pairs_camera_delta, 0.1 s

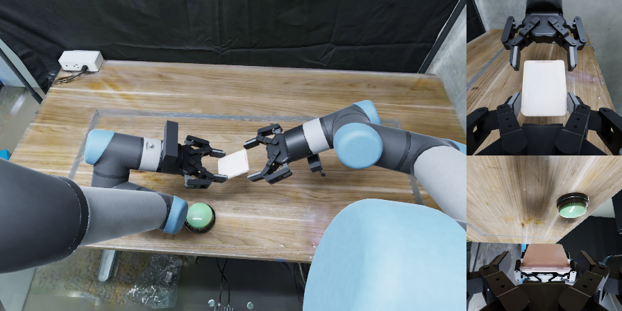R 39 15 733, -86 33 39, 9 84 -53, 85. L -32 26 736, 90 16 40, 9 84 -54, 59. Camera 794, 0 -54 -84

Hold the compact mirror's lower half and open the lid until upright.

R: position x=-9 y=+5 z=+3 rotation rx=-0.3 ry=-0.1 rz=-0.2 grip=+1 | L: position x=+0 y=+0 z=+0 rotation rx=+0.0 ry=+0.1 rz=+0.0 grip=-12
